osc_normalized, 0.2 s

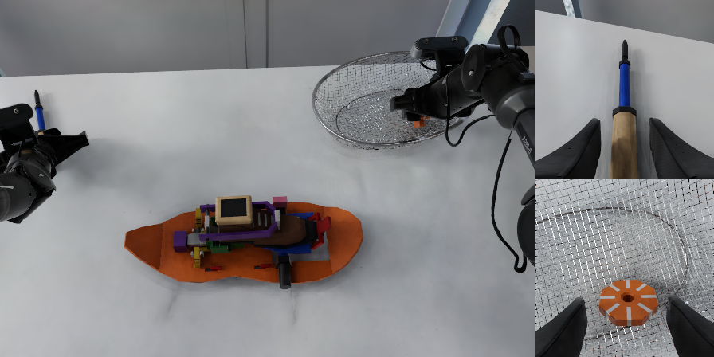R 613 -303 58, 48 4 -88, 8 -100 0, 60. L 587 378 36, 81 32 -49, 36 -93 -1, 38. Camera 83 -6 643, 56 -2 -83, -3 -100 0

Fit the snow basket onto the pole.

[0.010, -0.003, -0.017, -0.003, 0.002, -0.002, -0.22, 0.016, 0.007, -0.011, -0.003, -0.002, 0.000, 0.24]
